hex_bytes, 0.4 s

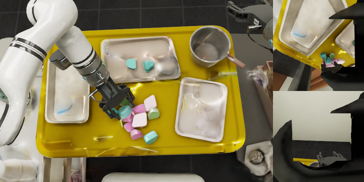R 230 520 356, -13 58 81, 99 2 15, 62. L -75 661 134, 33 87 -37, 75 0 66, 47. Camera 700, -6 96 27, 100 6 0

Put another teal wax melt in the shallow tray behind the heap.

8008008008008008000008008008858017F9800FB2
